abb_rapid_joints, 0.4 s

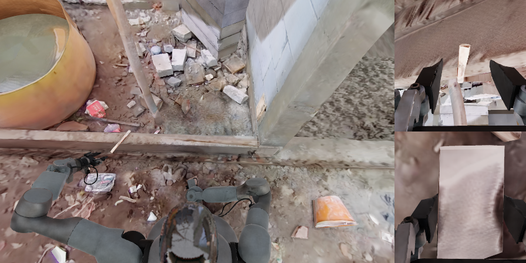R joints -9 71 -80 90 118 -12 60, 299 9 86, 16 5 -99, 29 -96 0, 58. L joints -65 -21 153 -68 85 14 -39, 479 570 341, 57 -34 -75, 50 86 -1, 50. Camera 70 -11 1577, 43 0 -90, 3 -100 1
T_ROB_R: MoveAbsJ [-9.0,71.0,-79.7,90.0,117.8,-11.5,59.6], vmax, fine, tool0;
T_ROB_R: g_MoveTo 58.3;
T_ROB_L: MoveAbsJ [-64.9,-21.1,153.2,-68.2,84.8,13.6,-38.9], vmax, fine, tool0;
T_ROB_L: g_MoveTo 50.2;

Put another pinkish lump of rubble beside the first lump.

T_ROB_R: MoveAbsJ [-9.1,70.9,-79.4,89.9,117.7,-11.7,59.6], vmax, fine, tool0;
T_ROB_R: g_MoveTo 17.7;
T_ROB_L: MoveAbsJ [-64.4,-20.4,151.4,-67.1,85.8,13.3,-39.4], vmax, fine, tool0;
T_ROB_L: g_MoveTo 49.2;
